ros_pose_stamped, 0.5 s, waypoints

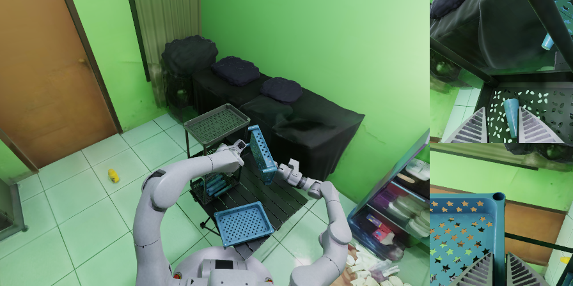R 692 -175 230, 49 87 6, 20 -4 -98, 13. L 691 26 308, 80 6 -60, -40 -70 -59, 36. Camera -125 59 1187, 70 2 -72, 5 -100 2
right_pose: {position: {x: 0.6921, y: -0.1751, z: 0.2302}, orientation: {x: -0.675, y: 0.110, z: -0.254, w: 0.684}}
right_gripper: {position: 0.0132}
left_pose: {position: {x: 0.6907, y: 0.0256, z: 0.3078}, orientation: {x: -0.831, y: 0.333, z: -0.399, w: 0.198}}
left_gripper: {position: 0.0363}

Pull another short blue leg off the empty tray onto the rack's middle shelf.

right_pose: {position: {x: 0.6921, y: -0.1751, z: 0.2302}, orientation: {x: -0.674, y: 0.110, z: -0.254, w: 0.684}}
right_gripper: {position: 0.0000}
left_pose: {position: {x: 0.5462, y: -0.0010, z: 0.3241}, orientation: {x: -0.818, y: 0.356, z: -0.419, w: 0.170}}
left_gripper: {position: 0.0414}
